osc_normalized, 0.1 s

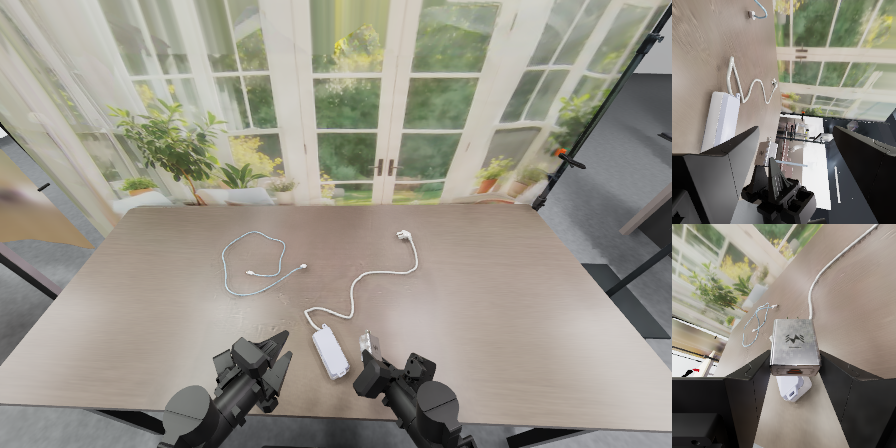R 302 -80 94, 82 47 -34, 8 -67 -74, 39. L 295 98 150, 82 -56 -12, 14 0 99, 72. Camera 92 -4 693, 72 2 -70, 4 -100 1

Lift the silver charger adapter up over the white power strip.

[-0.019, 0.027, 0.020, 0.096, 0.030, 0.005, 0.40, -0.015, -0.037, -0.007, 0.000, 0.006, -0.025, -0.68]
